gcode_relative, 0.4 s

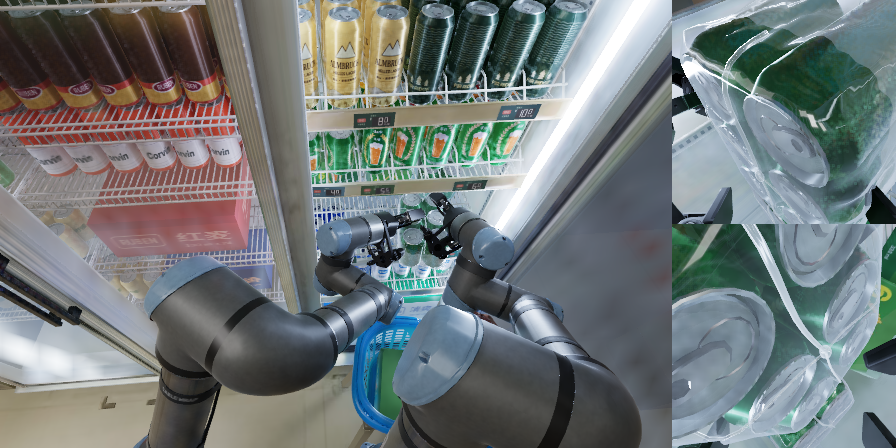R 692 -298 131, 82 4 -58, 43 62 66, 88. L 668 -212 115, 52 -72 -46, 20 62 -76, 88. Camera 73 2 890, 60 0 -80, -1 -100 0

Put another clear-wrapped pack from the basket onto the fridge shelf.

T1 G91 G1 X0.0 Y-1.4 Z-0.2
T2 G91 G1 X0.1 Y1.1 Z0.1 A0.0 B0.0 C0.0 S87.4
